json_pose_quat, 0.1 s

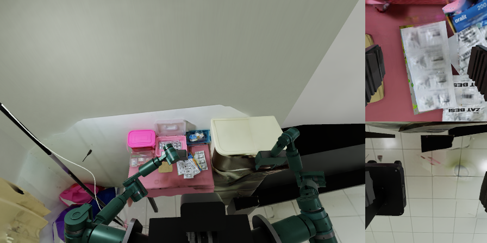R 377 -444 143, 2 0 -100, 1 -100 0, 80. L 487 71 63, 24 -17 -96, -4 -99 16, 65. Camera -126 46 1221, 63 -1 -77, -4 -100 -2
{"right": {"position": [0.377, -0.444, 0.143], "rotation": [0.001, -1.000, -0.005, -0.010], "gripper": 0.080}, "left": {"position": [0.487, 0.071, 0.063], "rotation": [0.083, 0.989, -0.010, 0.123], "gripper": 0.065}}

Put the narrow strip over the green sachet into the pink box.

{"right": {"rotation": [0.001, -1.000, -0.005, -0.011]}, "left": {"position": [0.476, 0.064, 0.052], "rotation": [0.093, 0.988, 0.045, 0.115], "gripper": 0.064}}
